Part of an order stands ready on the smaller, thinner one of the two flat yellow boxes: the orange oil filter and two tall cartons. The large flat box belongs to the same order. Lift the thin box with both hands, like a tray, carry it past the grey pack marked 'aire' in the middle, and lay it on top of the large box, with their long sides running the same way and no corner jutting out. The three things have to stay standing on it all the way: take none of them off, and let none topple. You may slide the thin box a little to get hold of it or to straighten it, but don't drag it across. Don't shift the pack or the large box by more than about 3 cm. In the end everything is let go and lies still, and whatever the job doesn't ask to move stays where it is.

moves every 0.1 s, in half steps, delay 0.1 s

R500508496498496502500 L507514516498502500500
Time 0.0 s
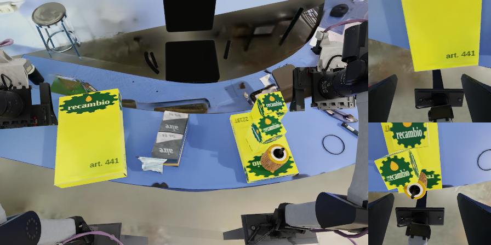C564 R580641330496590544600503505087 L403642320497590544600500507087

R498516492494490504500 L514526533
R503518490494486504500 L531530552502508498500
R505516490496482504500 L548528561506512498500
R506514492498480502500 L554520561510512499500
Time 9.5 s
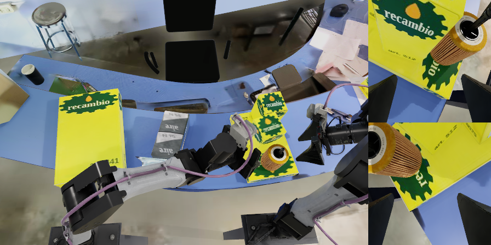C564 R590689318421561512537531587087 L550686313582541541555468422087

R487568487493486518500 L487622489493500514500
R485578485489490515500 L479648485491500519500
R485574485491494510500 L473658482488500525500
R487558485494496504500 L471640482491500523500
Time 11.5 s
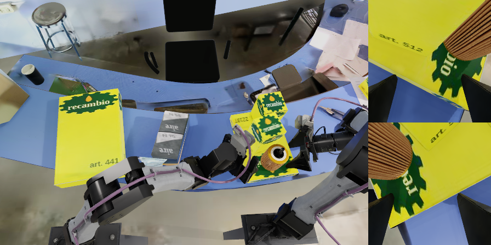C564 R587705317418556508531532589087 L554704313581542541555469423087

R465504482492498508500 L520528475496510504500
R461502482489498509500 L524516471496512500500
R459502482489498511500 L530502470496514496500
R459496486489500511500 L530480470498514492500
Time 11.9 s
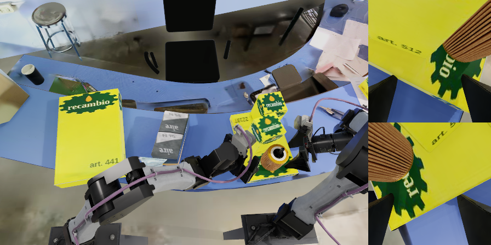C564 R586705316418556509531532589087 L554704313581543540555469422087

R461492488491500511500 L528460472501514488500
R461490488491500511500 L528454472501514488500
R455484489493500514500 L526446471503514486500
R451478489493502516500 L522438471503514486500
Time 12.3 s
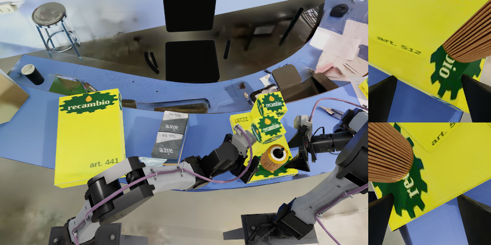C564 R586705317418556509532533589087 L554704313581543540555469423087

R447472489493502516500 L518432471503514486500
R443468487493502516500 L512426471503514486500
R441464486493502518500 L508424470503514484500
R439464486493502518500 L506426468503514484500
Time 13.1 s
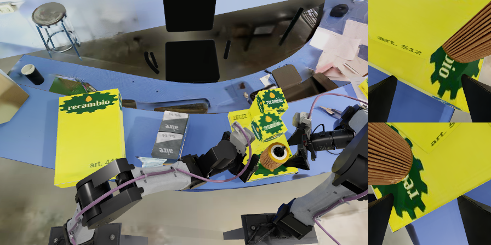C564 R583700316419558509532531590087 L552697313581542542556469423087

R451486489493502520500 L516462469501516488500
R451488489493502520500 L516462469501516488500
R451488489493502520500 L516462469501516488500
R451488489493500520500 L516462469501516488500
R451486489493500520500 L516462469501516488500
R451486489493502520500 L516462469501516488500
R451488489493502520500 L516462471501516488500
R451488489493500520500 L516462471501516488500
R451488489493500520500 L516462471501516488500
R451488489493500518500 L516462469501516488500
R451488489493500520500 L516462471501516488500
R451488489493502520500 L516462471501516488500
R456476497495502516500 L514452471501516488500
R460464506497502514500 L510442471499516486500
R449452507497502514500 L500434470497516488500
R439444508495502514500 L490434469497516488500
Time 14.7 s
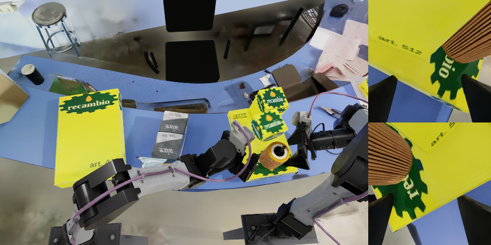C564 R582697317419558509532531589087 L551695313581542542556469423087

R426436506495504516500 L478436469495518490500
R418430505493506518500 L470440468494518492500
R407426506493506518500 L460440468492520492500
R401422510495506520500 L454440467494520492500
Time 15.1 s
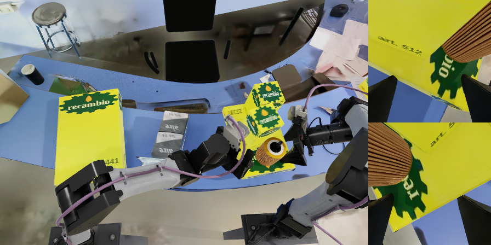C564 R576690317419559508531531590087 L545687313581542541556468424087

R417438509495506520500 L470454466494520492500
R415436507495508522500 L470456466496520492500
R407434506495506524500 L464458464496520494500
R409434507497506524500 L466462466496520494500
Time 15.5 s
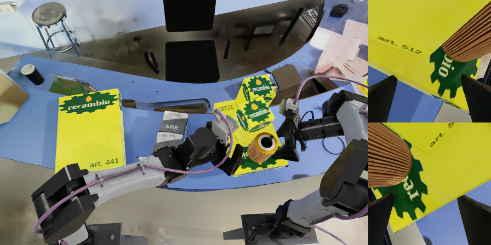C564 R568683318420559506531533589087 L536680313581542540556466424087

R405428506498506526500 L464456470498520492500
R400424504498504528500 L460456470498520492500
R406430500496502528500 L466462466498522494500
R400426498496502530500 L462462468500522494500
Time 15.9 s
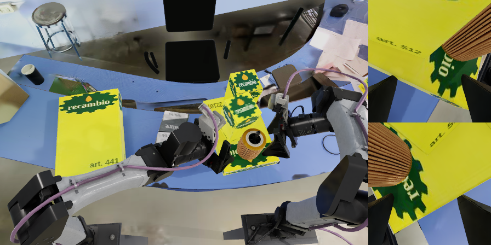C564 R558677318420559506531533589087 L527675313581543540556464425087

R394424496496500530500 L458464467500522494500
R404430492494500530500 L468472466500522494500
R403440482490500527500 L466474466500522494500
R395452476484498525500 L456480467500522494500
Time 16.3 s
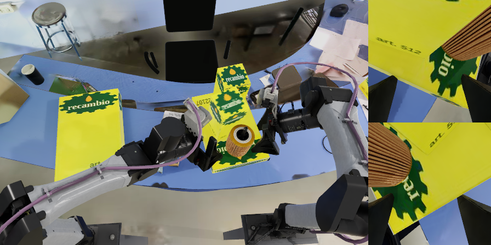C564 R550671319420559507531532590087 L519670313581543540556464425087

R384456469482494525500 L444486467500524494500
R384462461478492525500 L442486466500524494500
R384470459476492525500 L444494467500524494500
R386478457477492523500 L446502465500526494500
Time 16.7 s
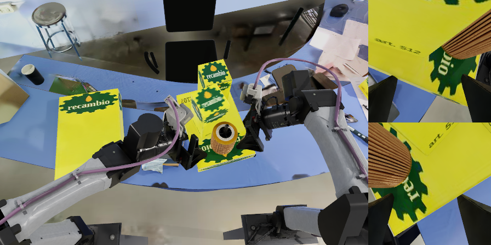C564 R537667320419559507530530591087 L506666313581542540556464425087

R386486457473492518500 L446506465500526494500
R386494459471490516500 L448506463500528494500
R384484463475488517500 L448504461500528494500
R384478465477488517500 L450504461500530494500
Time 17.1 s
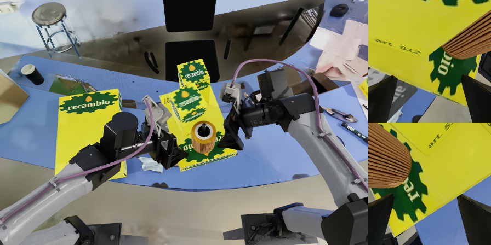C564 R524667321419559507530530591087 L493667314581542541556463426087

R384478465479486517500 L452504461502530492500
R384474465483486517500 L452502463502532492500
R388472465485486517500 L458498463503532490500
R398470464487486515500 L468496464503532490500
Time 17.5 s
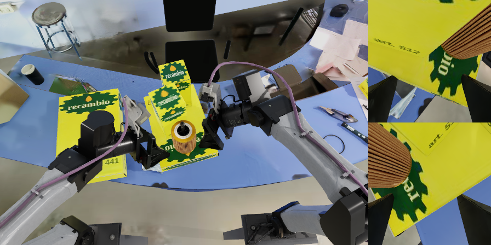C564 R510668321419559506530533589087 L480668314580543541557463427087

R416470465487484515500 L486496461505532488500
R422470467489484515500 L496494462505532488500
R426470468493482518500 L500492464503530488500
R426468468495480518500 L502494464501530488500
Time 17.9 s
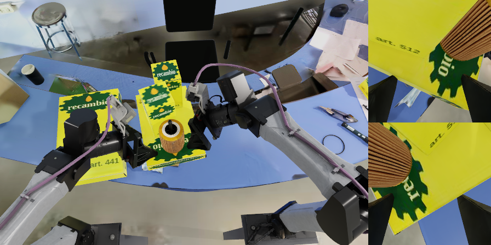C564 R503668321420560505532536588087 L472667315581542541557464426087

R434466468495480518500 L510492463501530488500
R436464468497480518500 L512492463501530488500
R438464468497480520500 L512492465501528488500
R436464468499478520500 L512492467499528488500
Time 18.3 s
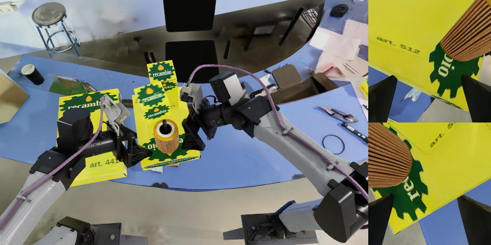C564 R500669320420560505533536587087 L469667315581542541557464426087

R440462468497478520500 L516492467499528488500
R442462466497478518500 L518494467499528488500
R444460467499478520500 L520494471499526488500
R448462465499478520500 L522494469497526488500
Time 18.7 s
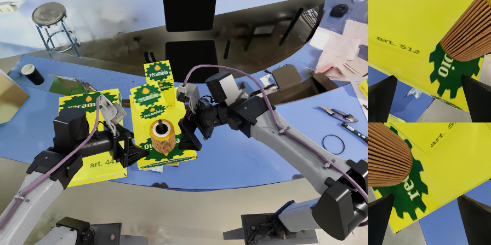C564 R497669320420560504532537587087 L467667315581542541557465426087

R450464465499478520500 L526494467497526488500
R452464467499478518500 L528492468497526488500
R454464467499478518500 L528492468497526488500
R454464467499478518500 L528492468497526488500
R454464467499478518500 L528492468497526488500
R454464467499478518500 L528492468497526486500
R454464467499478518500 L528492468499526486500
R450464469499480518500 L528486470499528486500
R446464469499480518500 L528482472499530486500
R434462470499480518500 L518482473497532484500
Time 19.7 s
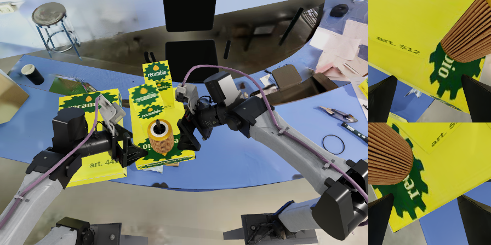C564 R497669320420560504532537587087 L466668315580543542557465426087

R424462471499480518500 L510484473497534484500
R411460473501482518500 L500482474499534482500
R403458472501482518500 L494478474503536478500
R394460472499484518500 L481472477507534476500
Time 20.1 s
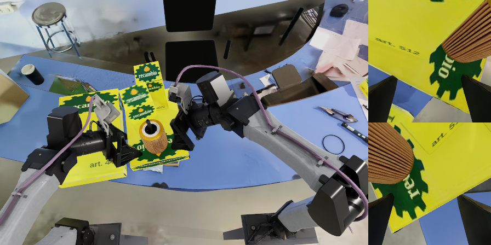C564 R491668320420560504532536588087 L460670315580545540557462428087

R384462471497484518500 L475466480512534473500
R378468467497484516500 L467458488518532471500
R374472466495484514500 L462454496522530469500
R402474464495484514500 L488452497526530469500
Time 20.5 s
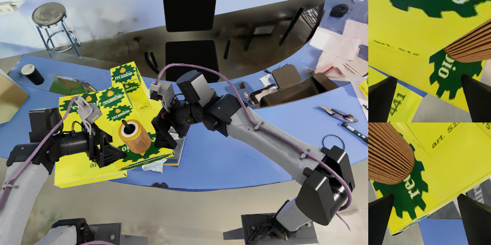C564 R479667321419559504530535588087 L448671314580546538558456431087

R404476464495486514500 L488454507532528470500
R396476460495484514500 L479454511530522470500
R402478460497484512500 L487456513530518470500
R400486458495484512500 L481464521534516472500
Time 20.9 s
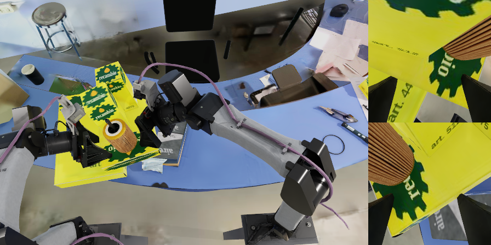C564 R469666322419559505531535588087 L438671314581546537557457430087

R394486456495484514500 L473468520530512472500
R401488454495484514500 L476470527530510472500
R401494452495484512500 L472480528531508478500
R399494450495484512500 L466486526527506480500
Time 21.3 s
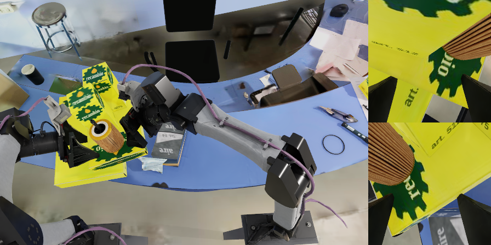C564 R459668322419559505531535589087 L429672315581545537556458429087

R401494450495482512500 L468490528525502481500
R399502448493482510500 L464502528523502483500
R393506448493484510500 L458506526519500483500
R409500444495484512500 L472502524517500481500
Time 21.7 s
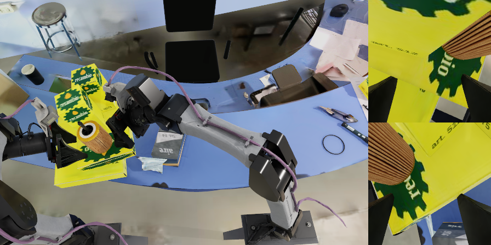C564 R449670323419559504530535589087 L419675315581545537556460428087

R411506443495484512500 L475506523517500483500
R407504446495484512500 L471508522515498483500
R399504450497484514500 L465514522513496481500
R403510446495484512500 L469520520511498481500
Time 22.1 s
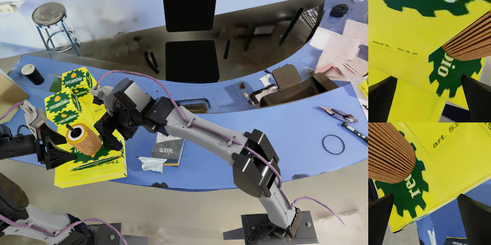C564 R440674322419559504530535589087 L410679316581545538556461427087

R411512445497484512500 L477522519511498483500
R417510445497484514500 L483522519511498485500
R431524442497484510500 L497526512507496480500
R441538440496484506500 L508530506505494478500
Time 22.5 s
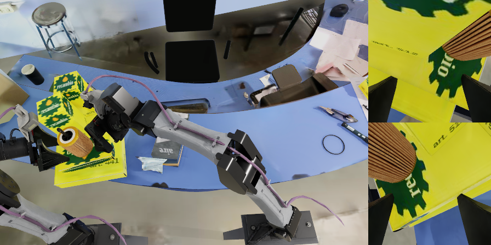C564 R433679322419559503529535589087 L402684316581544538555462426087

R449518443499486510500 L518528507505494476500
R453492447503486514500 L523526509506492474500
R459478449505486516500 L532524506506492474500
R467480446505486514500 L536522504504494472500
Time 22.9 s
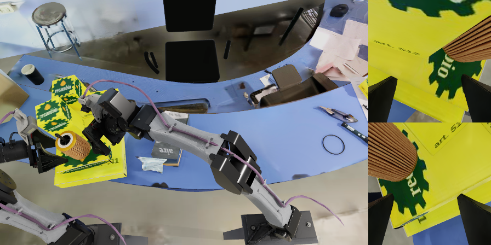C564 R430683322419558503528534590087 L399689317581544540556466424087

R469494442503486512500 L538520500502494474500
R472500440501484510500 L540522498500496474500
R470498438499484510500 L540524496495496476500
R470496436499482510500 L538524494493498476500
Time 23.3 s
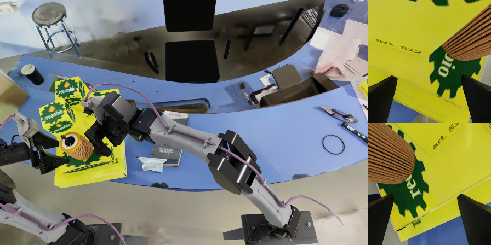C564 R430687323419558505530533589087 L399691317580542542556469424087

R470498436498482508500 L537524492491498477500
R470496436498482508500 L537524490491500477500
R470500436498482508500 L537524488489500479500
R470506436496482506500 L535524488489502479500
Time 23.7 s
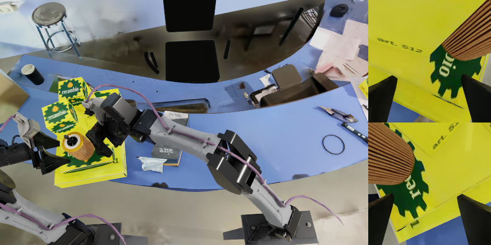C564 R430689323419558506530533589087 L399691317580541543557469423087

R472510436496482506500 L535526486489502479500
R472512436496482504500 L533526486487502481500
R472512436496482504500 L535526486487502481500
R470510436496482504500 L535526486487502481500
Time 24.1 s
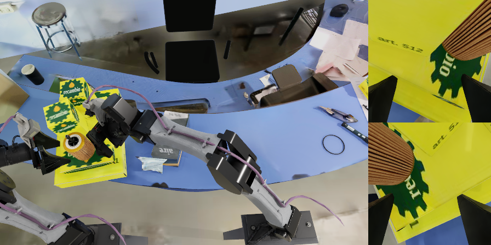C564 R430689323419559506530533589087 L399691317580541543557469423087

R470510436496482504500 L535526486487502481500
R470510436496482504500 L535526486487502481500
R470510436496482506500 L535526486487502481500
R470510436496482506500 L535526486487502481500
R472508440496484506500 L535524486487502481500
R472506440496484506500 L535524486487502481500
R474506440496484506500 L535524486487502481500
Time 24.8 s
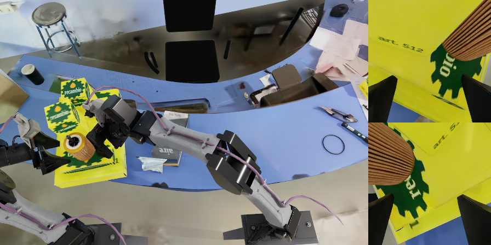C564 R430690323420559506530533590087 L399691317580541543557470423087

R479500449496488504500 L527520492489506485500
R484494459496494504500 L520516495491508489500
R492498471498500502500 L512518495491508489500
R501502484498506500500 L504520492490508491500
R512502495498510498500 L500520492493506490500
R522502505498512496500 L494520492492506492500
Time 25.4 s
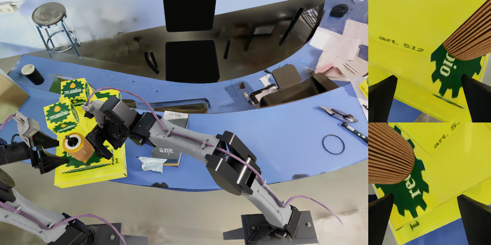C564 R430690322419559507531532590087 L398691317581542541555469423087

R528490504498510498500 L489502491494502494500
R534476504498508498500 L485486491
R531444510502506502500 L478474493498492502500
R527416520504506506500 L472472498502484508500
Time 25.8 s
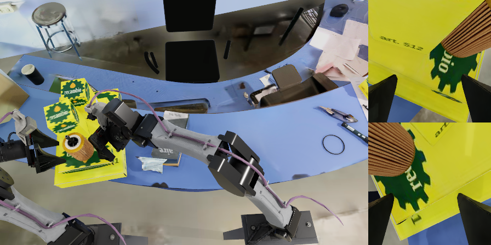C564 R432691320420560506532534589087 L397689317582543538553467422087

R521422523506508508500 L480476497500484506500
R523410525508508508500 L484448497500480506500
R528396530506508506500 L484428497500474504500
R532376534508510506500 L480408497502468506500
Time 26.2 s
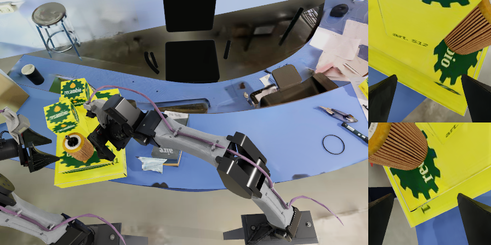C564 R435683318420560504530535589087 L393683317576548544561474425087

R530358538510510509500 L480398499504466506500
R526380538510508509500 L486418497502470500500
R520412535510508507500 L492442498500474494500
R520448533506508502500 L494462498499480488500
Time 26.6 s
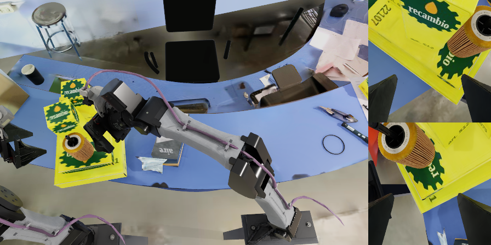C564 R438667319420559504531535588087 L389668317563554556573485433087

R520468531506508500500 L496472500501484488500
R516472533506508500500 L498474502503486488500
R516478533504508500500 L500476500503488490500
R514478533506510500500 L498476502505488490500
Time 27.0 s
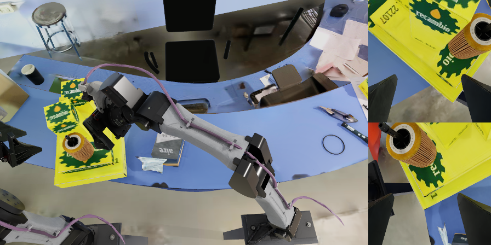C564 R439663319420559504530535589087 L387664317559555559577485438087

R516486533504510498500 L498478500504490492500
R516488533504510496500 L496478502504490492500
R514486535504510498500 L498480502504490492500
R510494537504510498500 L500486502505492490500
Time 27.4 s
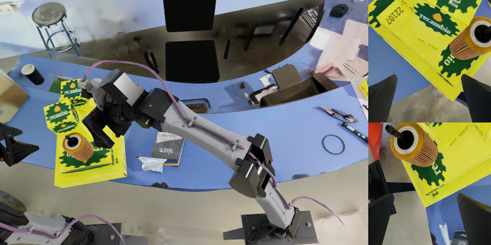C564 R440660319420559504530535589087 L386661316556555562579486440087

R512508535504510496500 L502490502503494490500
R510512535504510496500 L502494502505496490500
R510514533502510496500 L502494502503496490500
R510514533502510496500 L502496502503496490500
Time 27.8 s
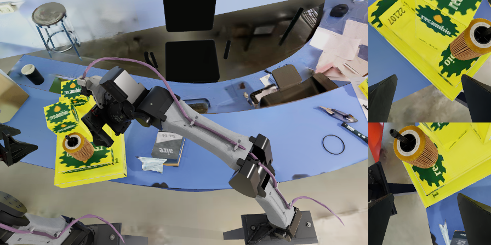C564 R440658319419559504530535589087 L386660316555555562580487441087

R510514533502510496500 L502496502503496488500
R510514533502510496500 L504496502503496488500
R510514533502510496500 L504496502503496488500
R508514529502508496500 L504498502503496488500
R505514520502506496500 L502498502503496490500
R501512512 L502498502503496490500
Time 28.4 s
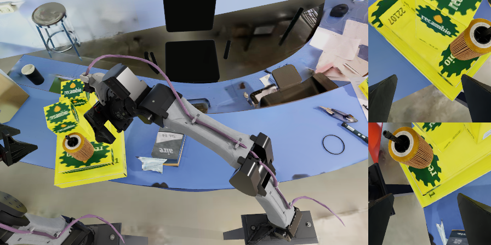C564 R441658322419559506532535588087 L386660316555555563580487441087

R500512508 L504498502503496488500
R500512508 L504498502503496488500
R500512508 L504498502503496490500
R500512508 L502498502503496490500
R500510508 L504498502503496488500
